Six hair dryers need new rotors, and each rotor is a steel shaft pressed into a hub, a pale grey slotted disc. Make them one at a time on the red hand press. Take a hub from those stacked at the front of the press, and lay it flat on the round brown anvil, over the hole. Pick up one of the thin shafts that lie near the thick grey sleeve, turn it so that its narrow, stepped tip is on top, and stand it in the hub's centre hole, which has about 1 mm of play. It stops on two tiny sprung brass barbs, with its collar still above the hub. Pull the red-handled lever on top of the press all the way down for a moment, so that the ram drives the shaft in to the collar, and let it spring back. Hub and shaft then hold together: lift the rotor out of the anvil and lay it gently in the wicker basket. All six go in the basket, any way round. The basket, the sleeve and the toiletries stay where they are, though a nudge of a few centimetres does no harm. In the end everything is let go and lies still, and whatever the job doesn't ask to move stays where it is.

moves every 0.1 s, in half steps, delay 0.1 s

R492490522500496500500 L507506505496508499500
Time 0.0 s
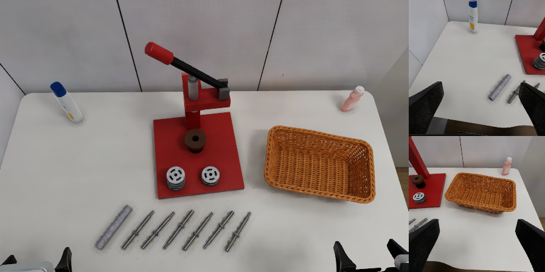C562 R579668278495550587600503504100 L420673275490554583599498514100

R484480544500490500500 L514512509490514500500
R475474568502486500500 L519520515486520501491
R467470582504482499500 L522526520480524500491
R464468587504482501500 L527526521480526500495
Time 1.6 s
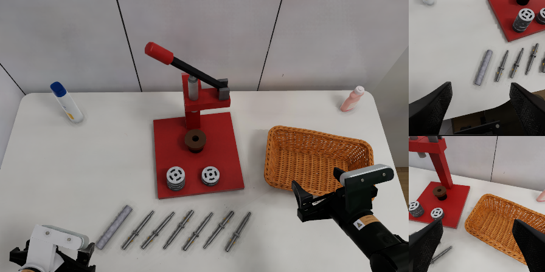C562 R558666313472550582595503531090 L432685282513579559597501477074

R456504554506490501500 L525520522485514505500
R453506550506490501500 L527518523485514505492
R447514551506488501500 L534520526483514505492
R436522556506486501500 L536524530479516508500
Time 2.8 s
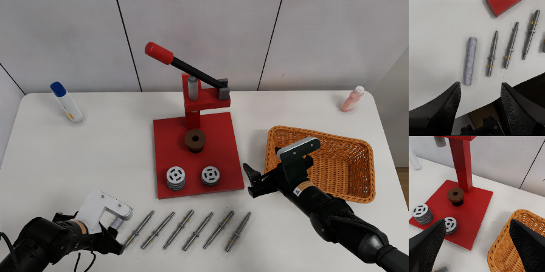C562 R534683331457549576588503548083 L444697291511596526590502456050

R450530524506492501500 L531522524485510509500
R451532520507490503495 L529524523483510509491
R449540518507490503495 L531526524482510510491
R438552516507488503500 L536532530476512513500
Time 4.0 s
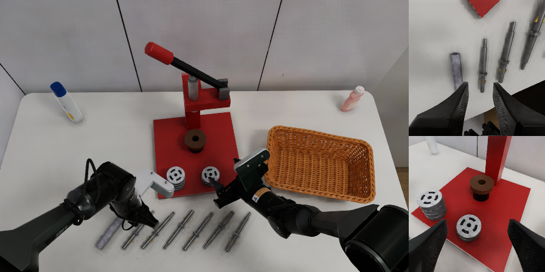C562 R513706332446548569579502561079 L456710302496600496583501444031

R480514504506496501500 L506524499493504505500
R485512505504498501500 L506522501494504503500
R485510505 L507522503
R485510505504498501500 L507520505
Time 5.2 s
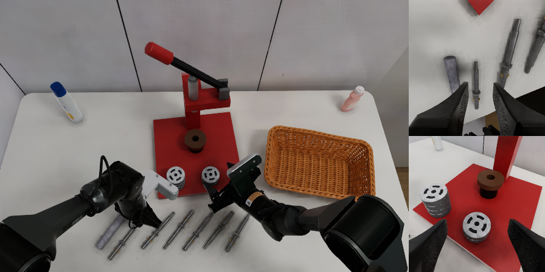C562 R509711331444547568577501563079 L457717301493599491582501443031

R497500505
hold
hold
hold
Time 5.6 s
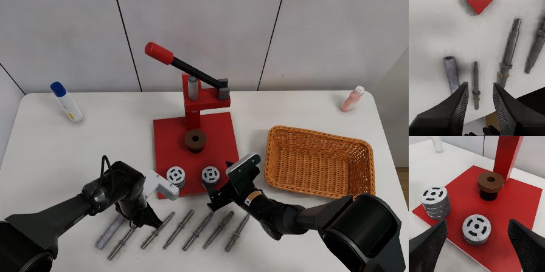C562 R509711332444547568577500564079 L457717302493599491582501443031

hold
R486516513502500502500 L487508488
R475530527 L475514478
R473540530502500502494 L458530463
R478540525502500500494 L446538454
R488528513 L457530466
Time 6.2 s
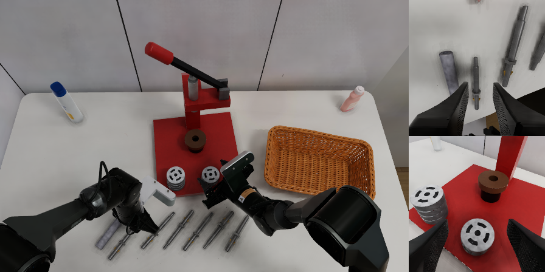C562 R505716336443546569577500564075 L454720298492599491582501442031

R495522505 L473538479
R498522502 L486548489
R500516502500500502488 L490552492
R500508502500500502488 L490550490
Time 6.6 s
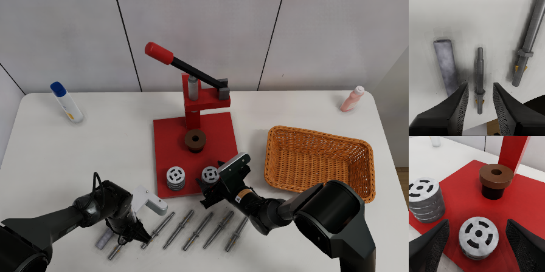C562 R504720337443546569577499564071 L450727295493599492582501443031

R500500502500502502460 L490534490
R500498502500502502460 L490522492
R500498502500502500460 L490512492498498500484
R500498500500500500460 L492508491498498500484
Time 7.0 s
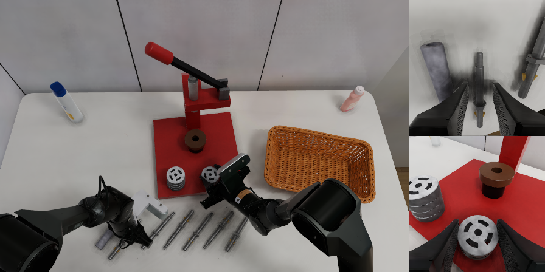C562 R504721337443545569577499564048 L450732294494600493582501442027

R500500500500500500460 L492504489496498501492
R500500500500500500460 L492504489
L490504490
L490504490
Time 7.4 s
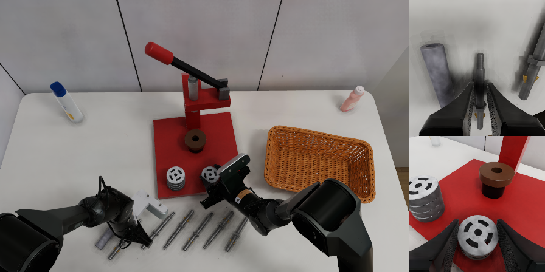C562 R504721337443545569577499564048 L450732294494600493582501443016

R500492500 L492502491498500500484
R500484500 L496502493498500500484
R500478500 L497500496498500500490
R500470500 L497500496498500500490
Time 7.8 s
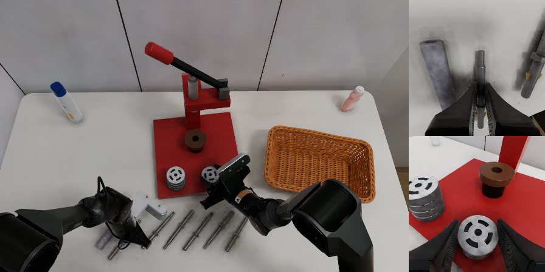C562 R504721337443546569577499564048 L449733294493599492582501442010

R500464502 L500476500500500500490
R499462504 L505450503
R497462507500502502490 L507424507
R496462511 L511408514504500497490
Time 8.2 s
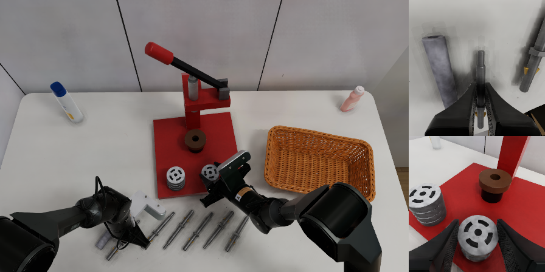C562 R504717337444546568577500564048 L448729293493599491582501442010

R496464511 L511416516506500497490
R494460513 L518420529516498489490
R495456515502502502490 L525420542527496482490
R496462513 L523438536525496483490
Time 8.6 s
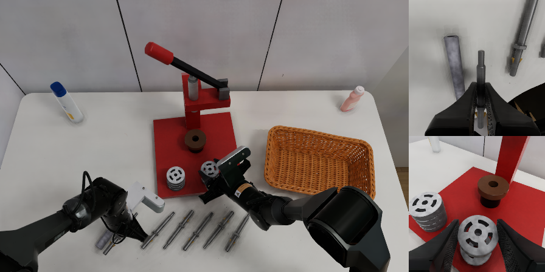C562 R503713338444547569577500563048 L450718296495600495582501443010

R494468522502504502490 L525448542531494480490
R490474531 L527456552536494477490
R486478542502506502490 L530456561544492473490
R485480546502506502490 L533456563548494472490
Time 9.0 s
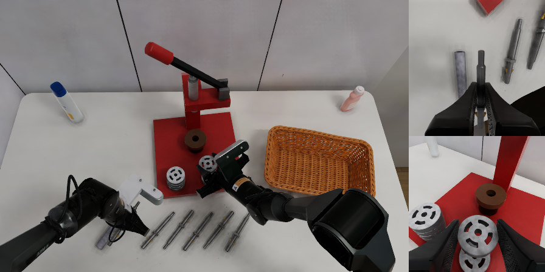C562 R502709341445546569578500562048 L453711301505599510583502445010

R485488546502506500490 L533454563548494472490
R487494545502506500490 L531452565549492470490
R487496545 L531448565549492470490
R487494545 L532446567549494470490
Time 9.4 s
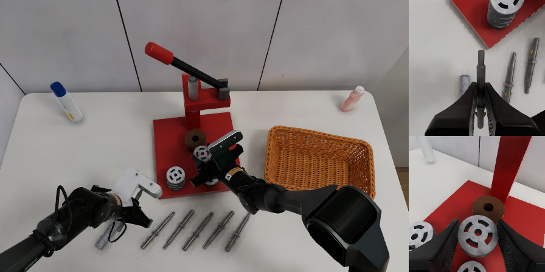C562 R498708348446545571580500560048 L457707310517593532585503448010

R487494545 L532444567551494470490
R486494543 L532444567551494470490
R487494539 L530442568551494472490
R488494533 L527440564550494474490
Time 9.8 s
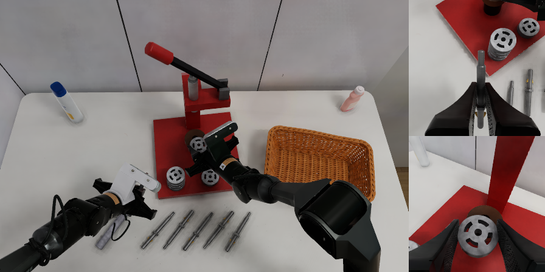C562 R496708355448545572581500559048 L461703318528580553587502451010

R492494524 L520450551539496478490
R493494518 L521458543533498479490
R495494515 L523464536527500482490
R497492515 L521466535525500483490
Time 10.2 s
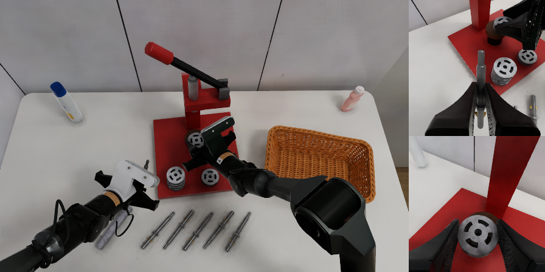C562 R494708359448546572581500559048 L463698325533565568588503453010

R496492513 L516466531524498485490
R498490511 L513468526520498488490
R496490511 L513470524520498490490
R496492513 L513470524518498490490
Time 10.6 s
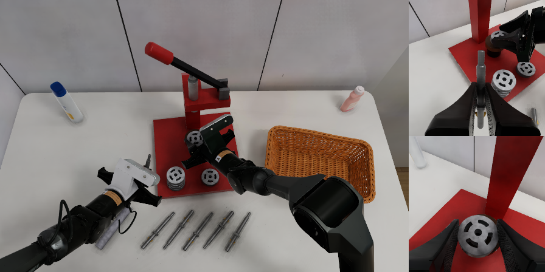C562 R494709360448546572581500559048 L465696329536557574589502454010

R495492515 L513470526520498488490
R497492515 L515470524518500488490
R498490513 L512474518515500491490
R500490508 L509476515511500494490
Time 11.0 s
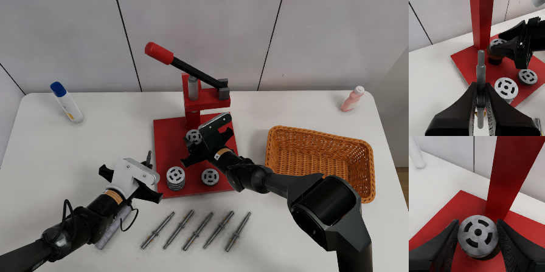C562 R493709361448546572581500559048 L466695331537551577589503455010

R499490506 L508478511509500494490
R499490504 L508480509507500495490
R501490504 L508480509507500495490
R501490504 L508480509507500495490
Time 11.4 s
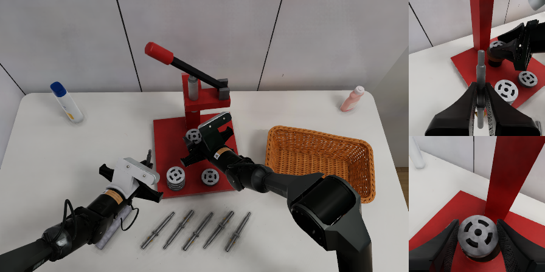C562 R493709362448546572581500559048 L466694332538550578589502455010

R501492504 L508482509506500497490
R501492504 L505486507
R500492502 L505490505
R500494502 L505492503
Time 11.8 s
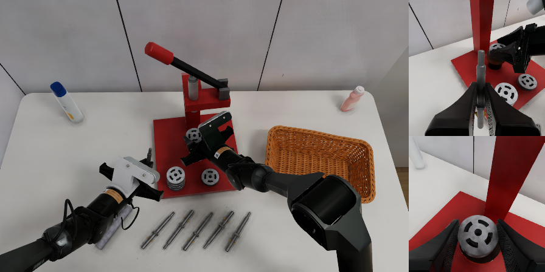C562 R493708362448546572581500559048 L466693332538548579590502455010

R500494500 L502494502
R498496500 L502496502
R500496500
hold
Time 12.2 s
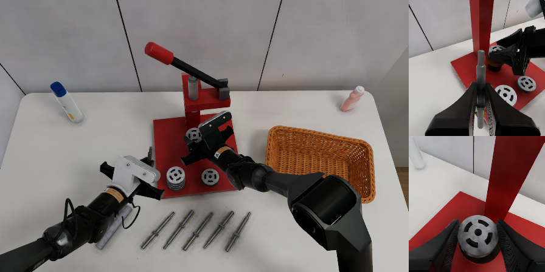C562 R493708362448545572581500559048 L467692333538547579590502456010

hold
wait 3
R503506504 L504500507504502497490
R504510507500502502490 L509500517506502497490
R504514507 L513498524507502495490
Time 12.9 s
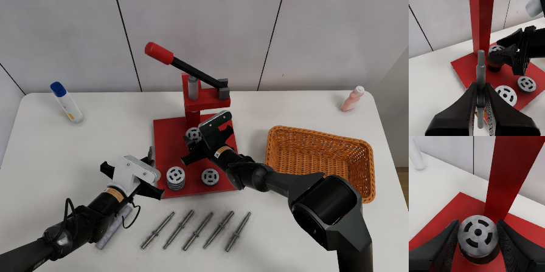C562 R493708362447545572581500559048 L467692333539547579589502455010

R501518506 L516498528509502494490
R501520504 L519496535513502491490
R500520502 L522496540515504491490
R500516502 L525494546516504489490
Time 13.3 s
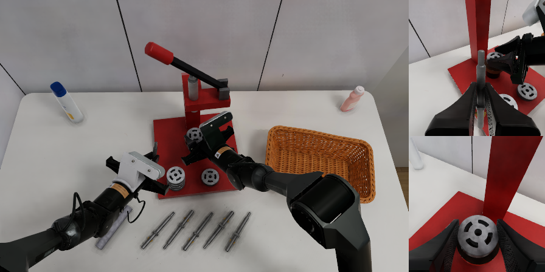C562 R493709363448545572581500558048 L471692337541542581589502454010

R500512502 L528494548516504489490
R500510500500500500521 L530494547518504486490
R500510500500500500521 L530494547518504488490
R511502486500500500518 L530494547518504488490
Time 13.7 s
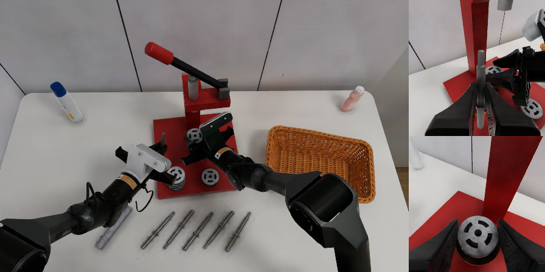C562 R493710363447544573581500558057 L476692345545533583587502452010

R524500467 L530494547516504489490
R544498446495500497493 L527494542514504489490
R557490436495500497493 L523496536512504489490
R555488440497500496495 L518496529509504492490
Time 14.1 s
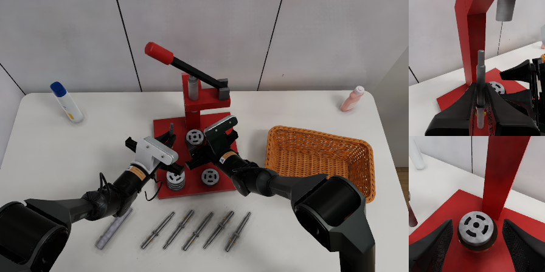C562 R497708359447543573581500558063 L481692352548524584586502450010

R554492444498500498483 L514498522507502495490
R552496451498500498483 L511498514505502495490
R548498456496500499491 L508498511
R542500463 L506498509
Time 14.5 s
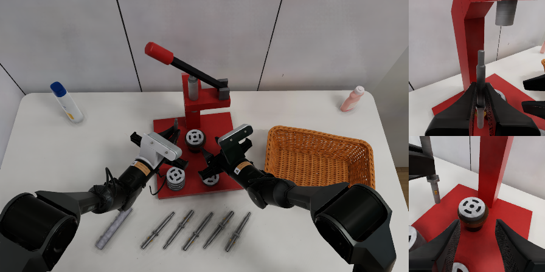C562 R505705351447543573581500558045 L483692356550520584586502449010

R533502469 L505498507
R528504474497500496490 L507500507
R524506477497500496490 L507500507
R522506477497500496495 L509502506
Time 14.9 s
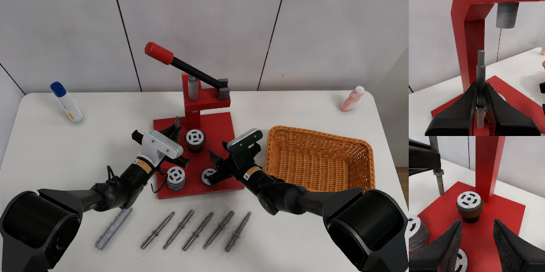C562 R510703347447543573581500558038 L484691357550519584586502449010

R520506478 L507502505
R520508480 L507504505
R520508480 L507506505500500498490
R517508482 L505506505
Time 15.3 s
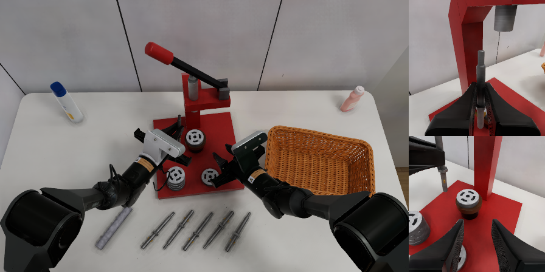C562 R512703345448543573581500558035 L486691358551518584586502448010

R513508485 L503506504
R508510488
R506510489
R506512491
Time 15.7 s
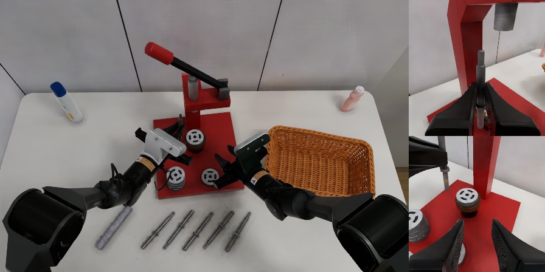C562 R514702344447543573581500558035 L486691359551518584586502448010

R506512491
R504510491
R503506495
R502504498
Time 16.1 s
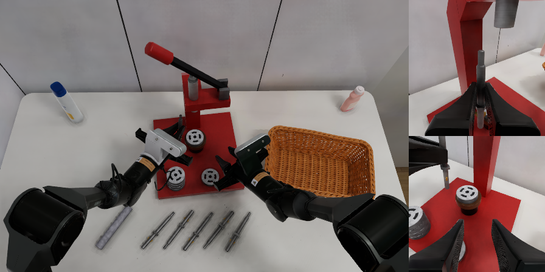C562 R514703343448544573581500558035 L486692359551518584586502448010

hold
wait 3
L511496504504500499490
L522494510506500497490
L531492512506500497490
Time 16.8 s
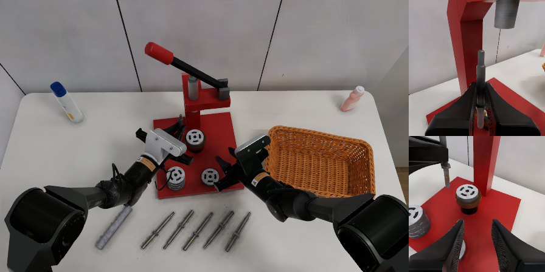C562 R514704343448545573581500558035 L487692359551518584586501449010

L529492511506500499490
L524492509
L516496507
L513496506504500501490
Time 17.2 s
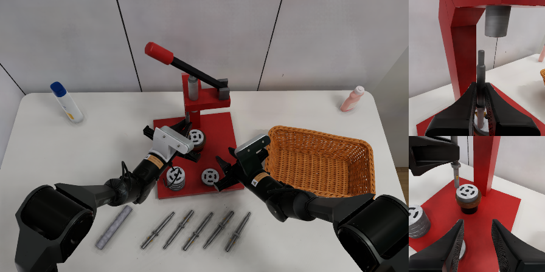C562 R514704343448545573581500558035 L492690361551514585586499449010

L513500506
L515498505504500501490
L518496507
L513496506
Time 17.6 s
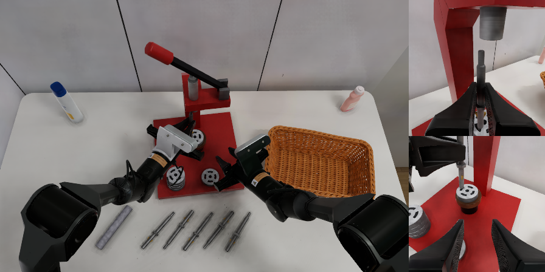C562 R514704343448545573581500558035 L494690362551513585586499449010

L507496503
hold
hold
hold
hold
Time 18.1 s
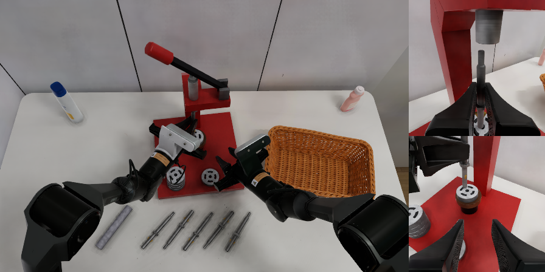C562 R514704343448545573581500558035 L495690363551512585586500449010

hold
hold
hold
hold
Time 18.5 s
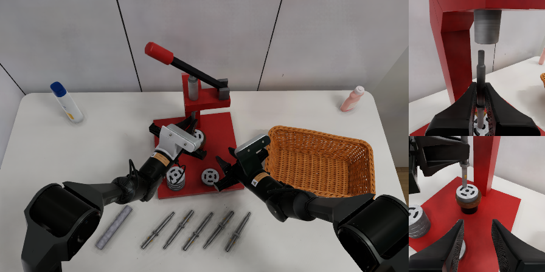C562 R514704343448545573581500558035 L495690363551512585586501449010

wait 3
L504504499
L508510498500500498490
L508510498
L506512501
L502510502
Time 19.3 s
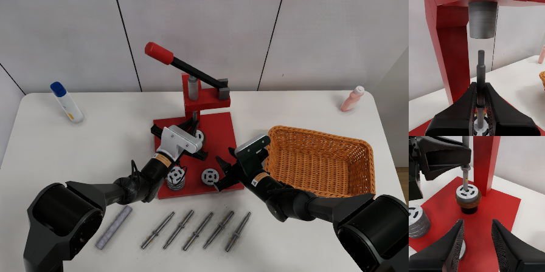C562 R514704343448545573581500558035 L496691362551513585586501449010

L500508502
L500510502
L500514500504500497490
L498518498
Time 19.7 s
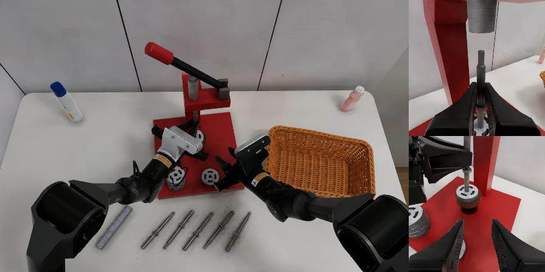C562 R514704343448545573581500558035 L496692362551512585586500449010

L497518496504500497490
L495514495506500497490
L495514495506500497490
L495518493506500497490
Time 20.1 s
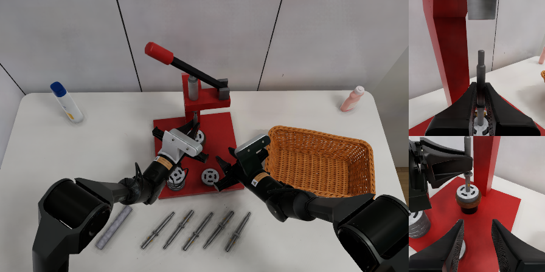C562 R514704343448545573581500558035 L496694362551509586586500449010

L495520495
L495522495504502497490
L495520497
L495514497
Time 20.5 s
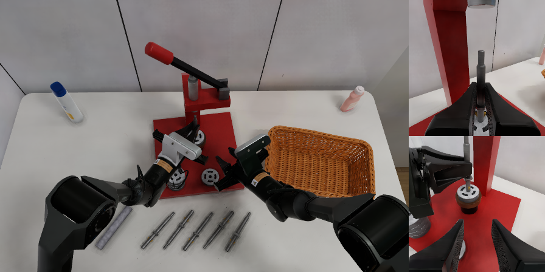C562 R514704343448545573581500558035 L496697362551507586586500449010

L495508497
L495504497
L495504497
L495506497
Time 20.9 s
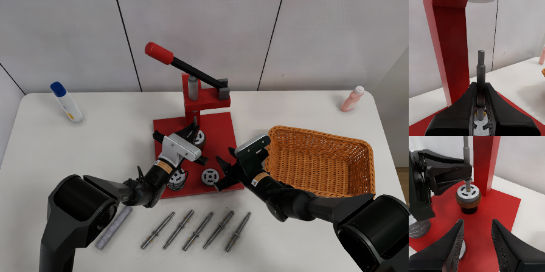C562 R514704343448545573581500558035 L496697362551506586586501449010

L498506498
L498504498
hold
hold
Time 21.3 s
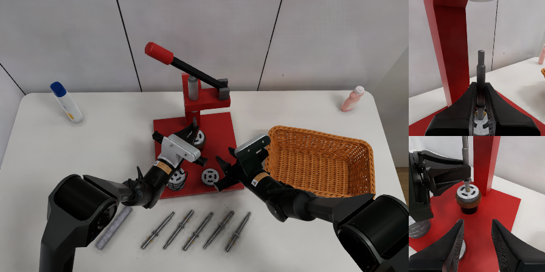C562 R514704343448545573581500558035 L496698362552506585586500448010

hold
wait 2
L500500500500498500520
L500500500500498500520
L500500502500500500516
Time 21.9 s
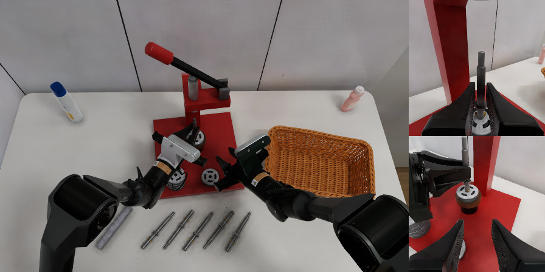C562 R514704343448545573581500558035 L496698362552506585586500448020

hold
hold
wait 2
L489490484
L477478466
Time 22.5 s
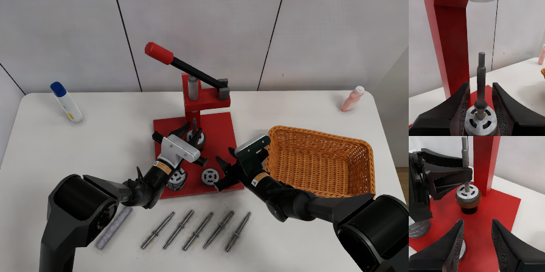C562 R514704343448545573581500558035 L496698362552505585586500448029

L470440453498500500494
L468400449502500498494
L471374455504500497492
L474370460502500498495
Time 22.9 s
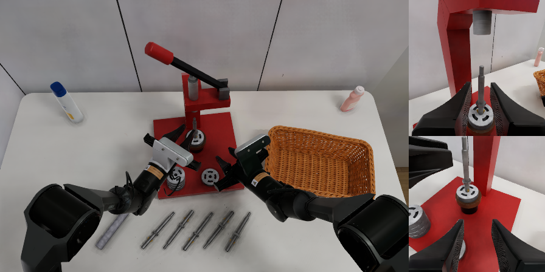C562 R514704343448545573581500558035 L491687355552505586586500448023

L477372474502498498493
L480372483504496497495
L480372492506496497494
L482366500507494496500
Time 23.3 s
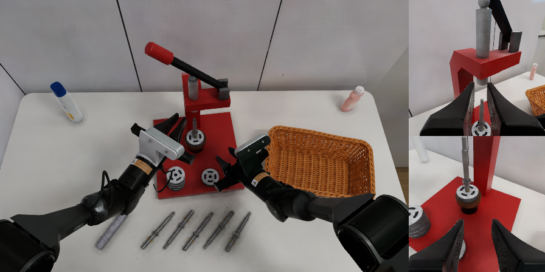C562 R514704343448545573581500558035 L488665351551502586586500449014

L482360502509494496495
L480360502509494496500
L480360502509494496500
L480360502507496496500
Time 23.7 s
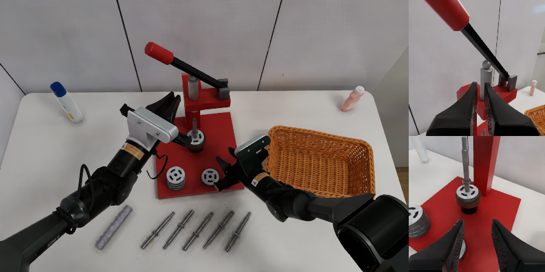C562 R514704343448545573581500558035 L486643351549495587587500451008

L480360504507496496500
L483360505507496495500
L500394529507496496491
L514430550504496499491
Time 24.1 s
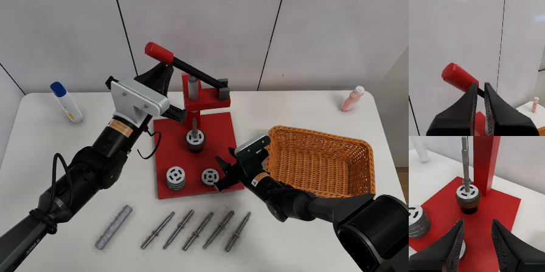C562 R514704343448545573581500558035 L484620353547489588588500453004

L524462560
L499516549493494504500
L470550532489490506500
L461554518491490504500
